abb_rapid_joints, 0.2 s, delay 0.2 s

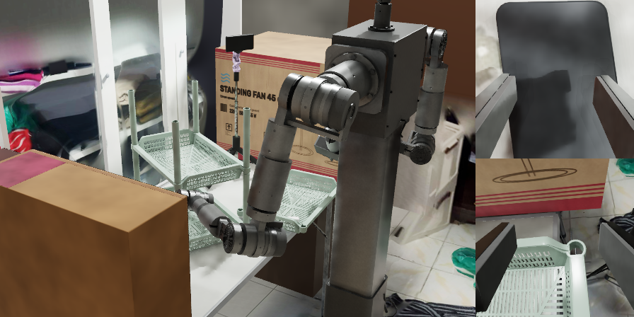R joints 92 -87 -102 -102 -46 98 94, 295 -479 166, 18 -73 -66, -98 -6 -20, 45. L joints -97 -76 129 -85 2 67 -50, 527 396 51, 38 7 -92, 16 -99 -1, 41. Camera -547 1565 1097, 50 -77 -39, -84 -54 0
T_ROB_R: MoveAbsJ [92.2,-86.8,-101.6,-102.3,-45.6,98.2,94.0], vmax, fine, tool0;
T_ROB_R: g_MoveTo 45.3;
T_ROB_L: MoveAbsJ [-96.9,-75.7,128.7,-84.7,1.8,66.7,-49.5], vmax, fine, tool0;
T_ROB_L: g_MoveTo 41.1;

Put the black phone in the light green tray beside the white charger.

T_ROB_L: MoveAbsJ [-98.9,-76.1,128.2,-83.2,1.1,66.9,-48.6], vmax, fine, tool0;
T_ROB_L: g_MoveTo 40.1;
